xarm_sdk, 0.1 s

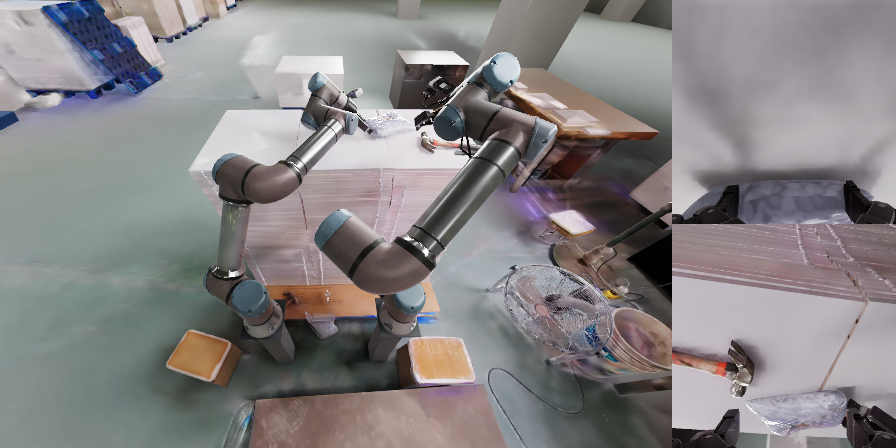R 437 -347 186, 69 9 -72, -13 99 -1, 88. L 689 -178 56, 17 -74 -65, 98 22 0, 88. Camera -340 -4 567, 66 -2 -75, -2 -100 1
right.set_servo_cartesian([436.8, -346.6, 185.8, -179.6, 43.8, -172.0])
right.set_gripper_position(850)
left.set_servo_cartesian([689.3, -178.3, 56.1, 179.7, 49.2, 102.4])
left.set_gripper_position(850)

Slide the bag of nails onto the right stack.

right.set_servo_cartesian([436.7, -346.6, 185.7, -179.6, 43.8, -172.0])
left.set_servo_cartesian([692.2, -203.6, 54.9, 180.4, 49.1, 105.4])
